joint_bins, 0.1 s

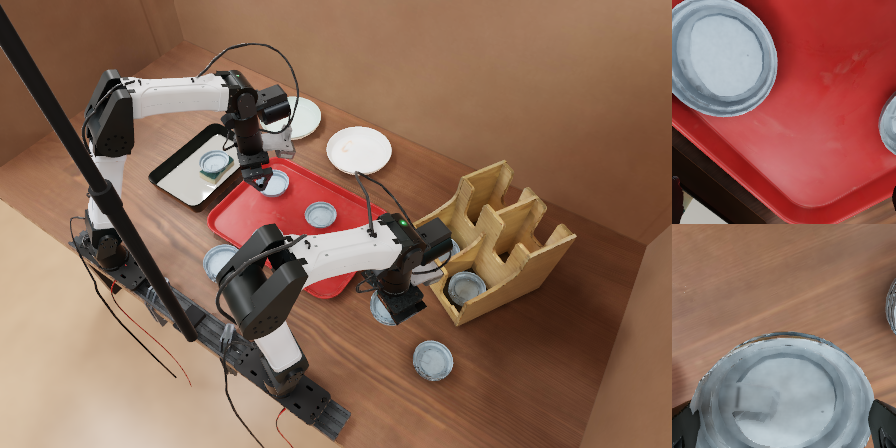R joints -25 85 59 -61 -1 0, 236 -357 115, 6 -1 -100, -42 -91 -1, 79. L joints -25 115 96 -72 1 14, 345 88 122, -1 -2 -100, -62 -78 2, 95. Camera -165 -501 965, 48 33 -81, 57 -82 0

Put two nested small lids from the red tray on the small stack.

112 136 137 128 130 130 202 131 139 143 121 128 127 255
